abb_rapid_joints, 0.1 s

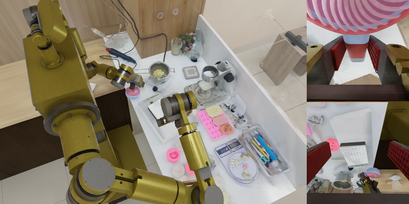R joints -31 65 -161 119 68 -89 -3, 371 -168 218, 0 31 -95, -100 0 0, 82. L joints -93 -112 160 -99 32 133 78, 334 206 58, 22 36 -90, -77 64 7, 33. Camera 103 -609 1178, 21 50 -84, 92 -38 0
T_ROB_R: MoveAbsJ [-31.3,65.3,-160.7,119.3,68.1,-89.1,-3.5], vmax, fine, tool0;
T_ROB_R: g_MoveTo 82.4;
T_ROB_L: MoveAbsJ [-93.2,-111.6,160.0,-98.7,32.3,132.5,78.2], vmax, fine, tool0;
T_ROB_L: g_MoveTo 33.2;

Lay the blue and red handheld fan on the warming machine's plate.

T_ROB_R: g_MoveTo 82.6;
T_ROB_L: MoveAbsJ [-93.6,-111.8,159.7,-100.7,30.7,133.3,80.7], vmax, fine, tool0;
T_ROB_L: g_MoveTo 0.0;
